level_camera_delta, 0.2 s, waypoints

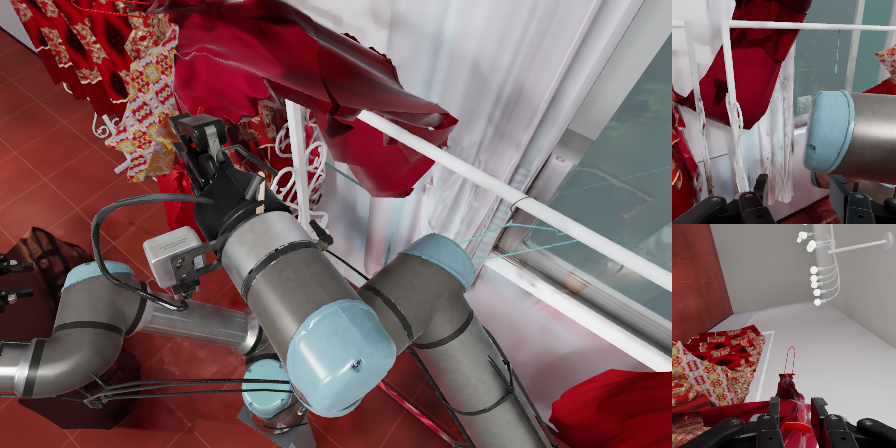R -164 339 338, -56 8 82, 10 -98 16, 29. L -602 762 371, 87 38 33, 35 0 -94, 54. Camera 2360, 0 83 55, 100 0 0

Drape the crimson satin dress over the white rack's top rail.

R497502498501500499471 L500500500500500500501
